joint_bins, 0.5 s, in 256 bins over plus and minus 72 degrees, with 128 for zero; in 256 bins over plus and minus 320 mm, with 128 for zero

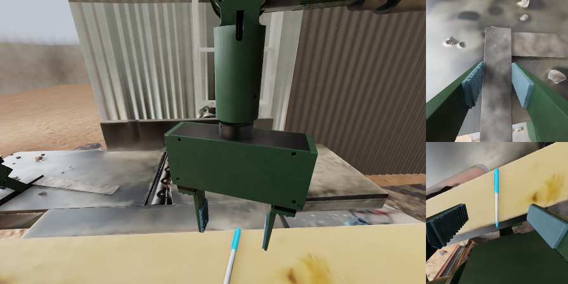R joints 53 94 -7 -84 142 88 101, 319 -24 120, 3 -2 -100, -30 -95 1, 86. L joints -72 5 48 -123 -92 79 -30, 541 568 21, 52 -8 -85, -14 -99 1, 37. Torso joints 427. Base. Camera 128 1 347, 91 1 -42, 1 -100 -1

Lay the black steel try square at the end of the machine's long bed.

128 128 128 128 128 128 128 255 124 137 127 133 118 130 127 0 128 128 128 128
